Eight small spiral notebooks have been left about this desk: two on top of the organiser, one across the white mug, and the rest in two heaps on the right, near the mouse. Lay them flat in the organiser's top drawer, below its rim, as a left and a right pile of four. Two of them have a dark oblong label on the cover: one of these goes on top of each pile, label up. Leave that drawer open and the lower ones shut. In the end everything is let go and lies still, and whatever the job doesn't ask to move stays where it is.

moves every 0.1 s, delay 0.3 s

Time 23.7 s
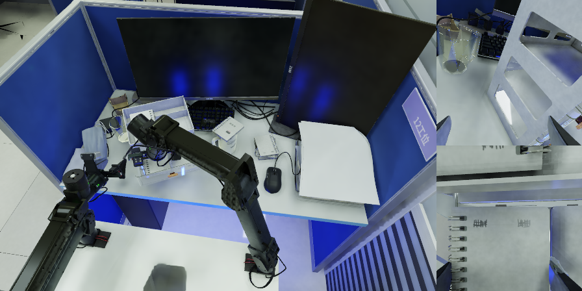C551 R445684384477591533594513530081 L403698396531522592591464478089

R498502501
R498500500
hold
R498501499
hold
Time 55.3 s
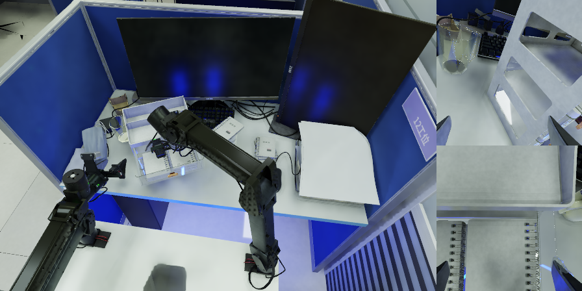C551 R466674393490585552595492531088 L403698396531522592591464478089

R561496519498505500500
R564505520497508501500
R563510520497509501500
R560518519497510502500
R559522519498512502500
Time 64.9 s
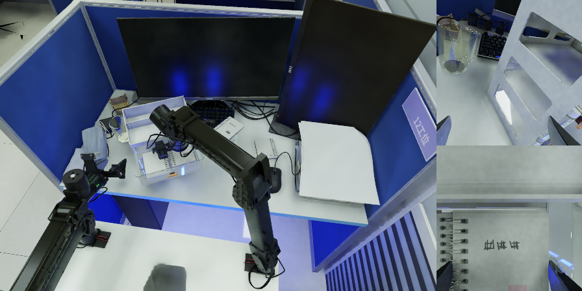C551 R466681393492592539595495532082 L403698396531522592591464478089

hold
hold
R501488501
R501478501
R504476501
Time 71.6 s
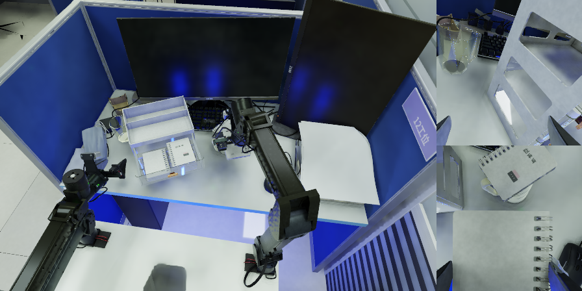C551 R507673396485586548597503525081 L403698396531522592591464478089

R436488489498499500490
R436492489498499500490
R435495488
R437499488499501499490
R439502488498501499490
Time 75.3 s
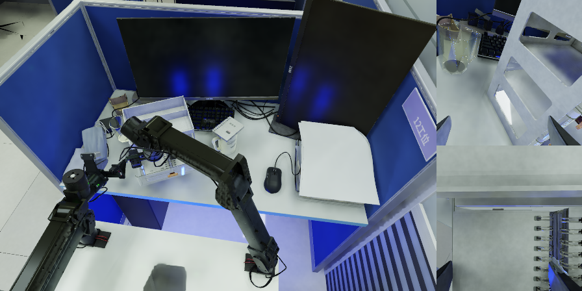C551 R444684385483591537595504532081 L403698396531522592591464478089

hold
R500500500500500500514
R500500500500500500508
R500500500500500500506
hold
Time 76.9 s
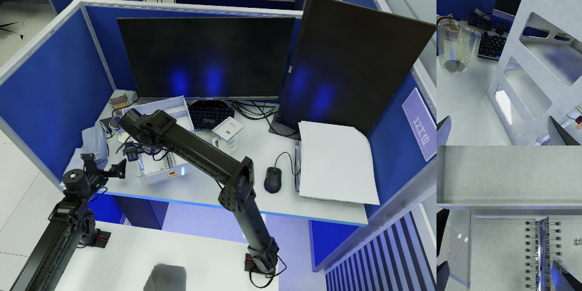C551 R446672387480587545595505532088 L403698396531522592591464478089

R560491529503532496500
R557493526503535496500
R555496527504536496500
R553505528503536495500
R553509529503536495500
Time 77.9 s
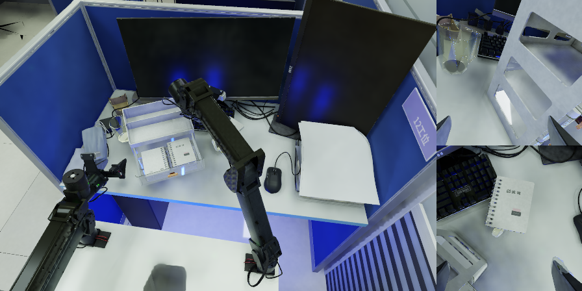C551 R497669416534581547583498444088 L403698396531522592591464478089

R511534525502504499500
R504517514
R502507506
R501503501
R501502500
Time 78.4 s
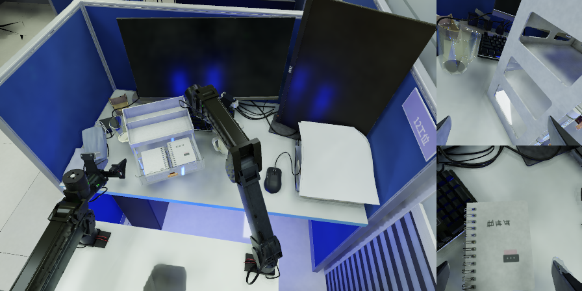C551 R507687429545580540569497428088 L403698396531522592591464478089

R501502500
hold
hold
hold
hold
hold
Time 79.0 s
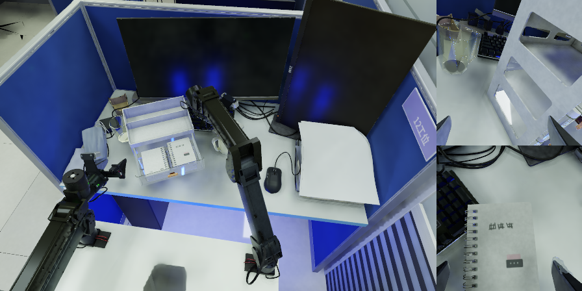C551 R507688430545580541570498428088 L403698396531522592591464478089

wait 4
R502505503500499499500
R503510505500497499500
R504511506501496500500
R504507507502496501500
R502502507502497502500
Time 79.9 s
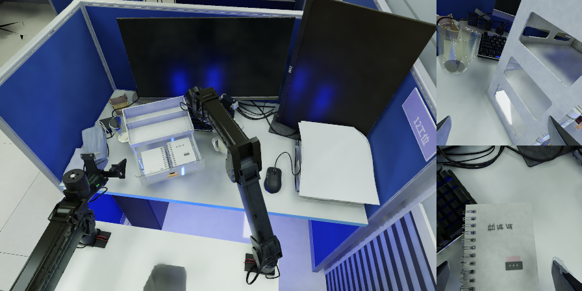C551 R508691430546579540570495429088 L403698396531522592591464478089

R501503505
R501503503
R501502503
R501501503
R501501503
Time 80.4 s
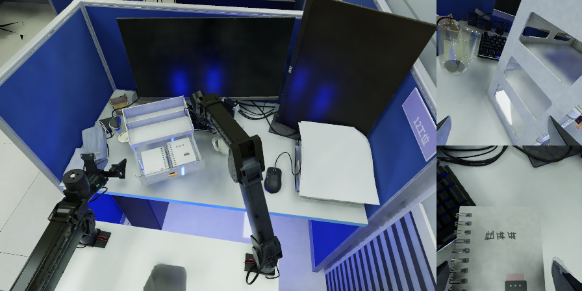C551 R510696433545579542573495432088 L403698396531522592591464478089

R501502503
R500502503
hold
hold
R499499500500500502483
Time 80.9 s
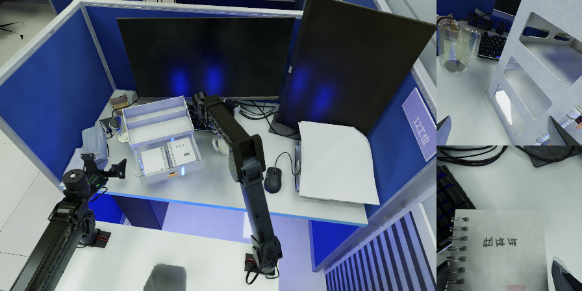C551 R511698434545578542573495432088 L403698396531522592591464478089

R499499500500500502483
R500499500500500501490
R500499500500500501491
R500499500500500501491
R499489499
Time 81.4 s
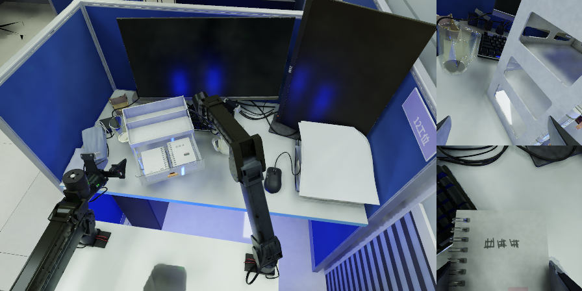C551 R511698434545579543573496432081 L403698396531522592591464478089

R499479498
R496465487501498499490
R492458474500495498490
R483452462500487499490
R478449457501481499490
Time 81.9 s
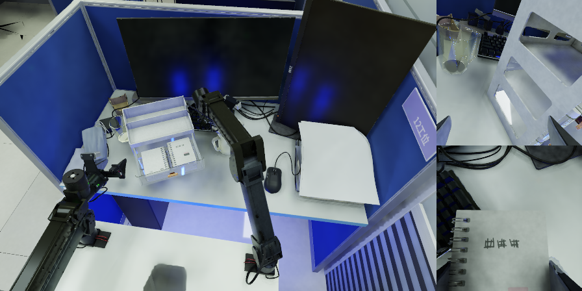C551 R510693434543580543573497432081 L403698396531522592591464478089

R470455456500474499490
R464462458499469499490
R457472462499467499490
R453479465500466499490
R445489468500466499490
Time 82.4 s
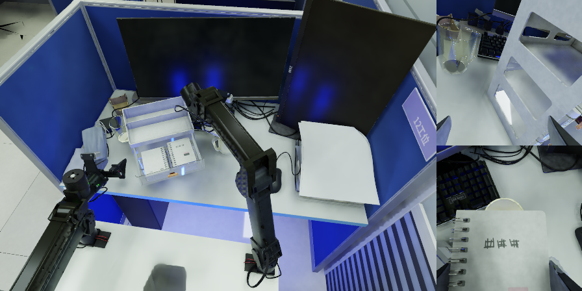C551 R499670415528579554590499455081 L403698396531522592591464478089

R440494471501466500490
R436502472501470500490
R435506473501474500490
R437511473501482500490
R440514473501489501490
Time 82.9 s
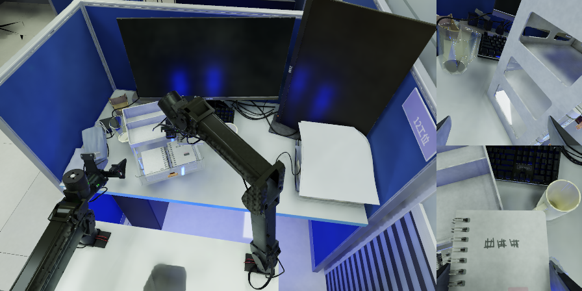C551 R474663398495580560600499509081 L403698396531522592591464478089

R454511478502496501490
R466507485
R484502495502502501490
R495500500
R500499503
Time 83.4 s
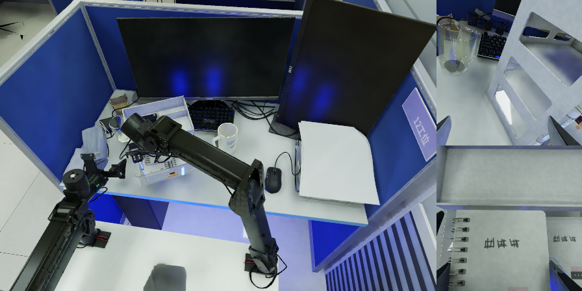C551 R447669385481581556594500533081 L403698396531522592591464478089

R500499502
R500499502
R500499502
R500499502
hold
hold
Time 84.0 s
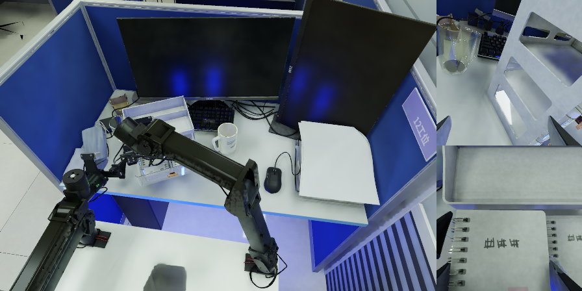C551 R444669384481580556595500532081 L403698396531522592591464478089

hold
hold
R498508502
R498515504499500499490
R499523503
R500526501
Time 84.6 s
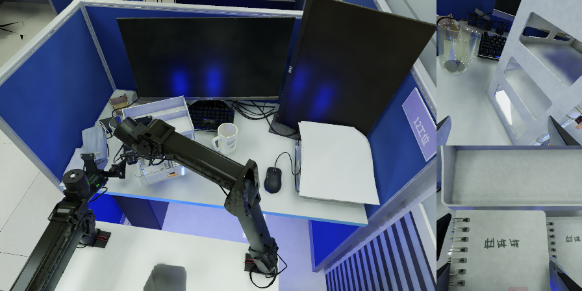C551 R444670384481580557595500532081 L403698396531522592591464478089

R500524499
R499516500
R499506501
hold
R501501498
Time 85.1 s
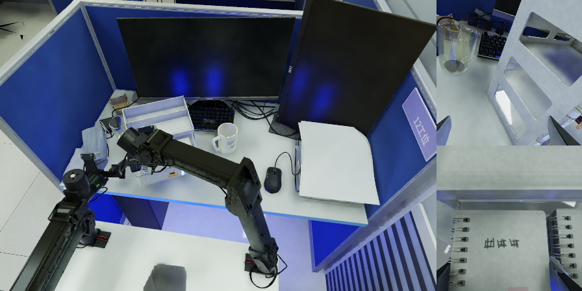C551 R444681385484581557595498531081 L403698396531522592591464478089

R501501498
R501501498
R500501498
R500501498
R500501498
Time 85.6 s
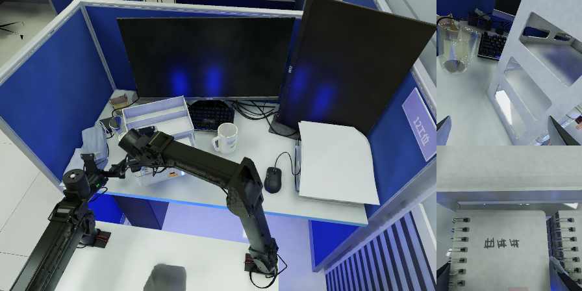C551 R444682385482580558595499531081 L403698396531522592591464478089

R500501498
R500501498
R500501498
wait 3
R500501499500500500514
R500501499500500500508
R500500500500501500506
R500497503
R500497503
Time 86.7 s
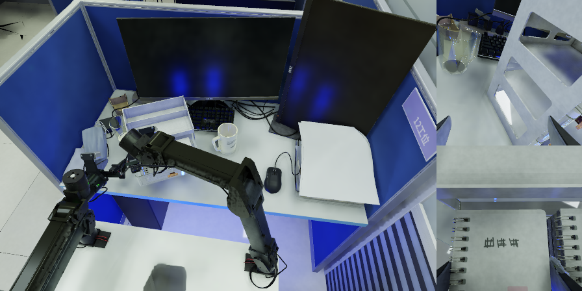C551 R444682385482581556595499532085 L403698396531522592591464478089

R500499503
R501488503
R500478502
R503475501
R506479500
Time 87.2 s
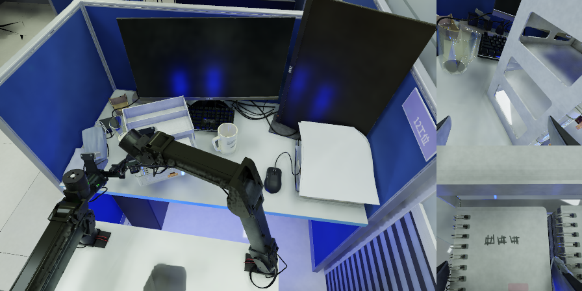C551 R444681385482581556595500531088 L403698396531522592591464478089

R521485500
R534489501501500498500
R551491503504501499500
R559491504506502501500
R562491506508503502500
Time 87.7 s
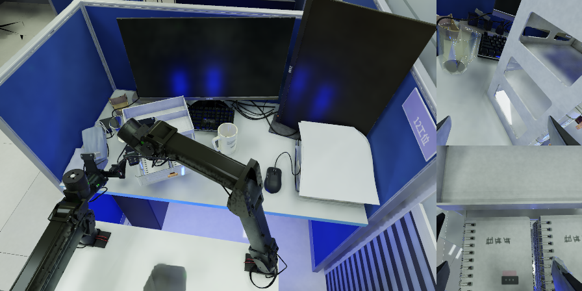C551 R450671385483580557595499530088 L403698396531522592591464478089

R561490506510503502500
R561490506510503502500
R562488507509503502500
R558491506506501501500
R554494504504499501500
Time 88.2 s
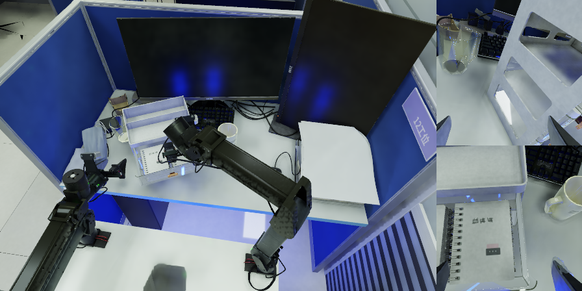C551 R479667386485574566597498524088 L403698396531522592591464478089

R539498503502497500500
R526499504501497500500
R510500503500497500500
R501500501500497500500
R497500501
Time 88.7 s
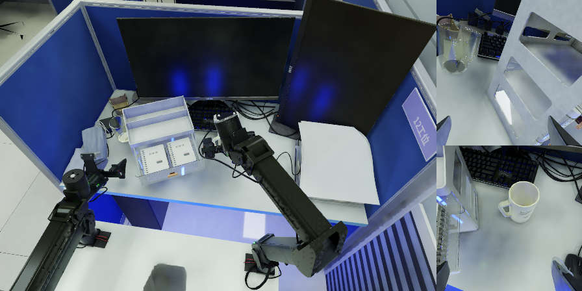C551 R506663388487568572598498519088 L403698396531522592591464478089

R498500501
R498500501
R497500501
R498500501
hold
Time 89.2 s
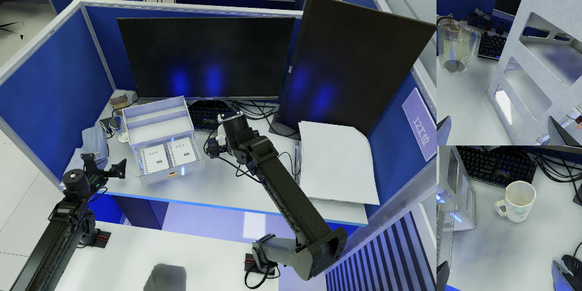C551 R508663388486568572598497521088 L403698396531522592591464478089

hold
hold
hold
hold
hold
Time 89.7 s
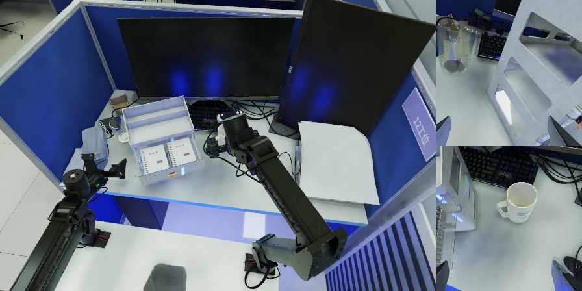C551 R508663389485568572598498522088 L403698396531522592591464478089

hold
hold
hold
hold
hold
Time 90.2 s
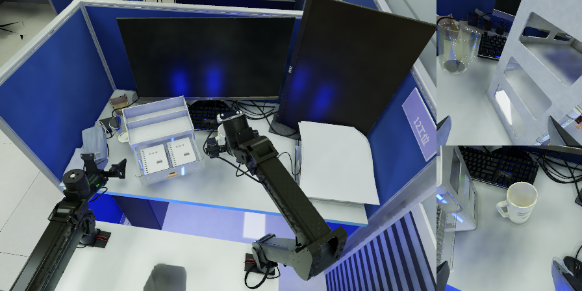C551 R508663389485568572598498522088 L403698396531522592591464478089

hold
hold
hold
hold
hold
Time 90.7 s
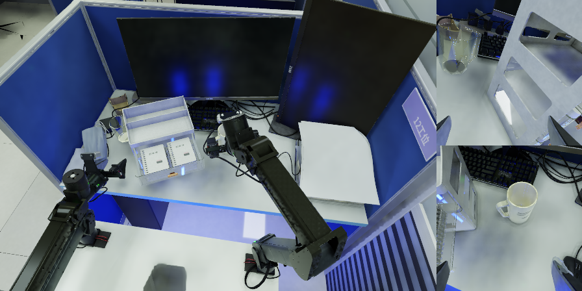C551 R508663389485568572598498522088 L403698396531522592591464478089

done
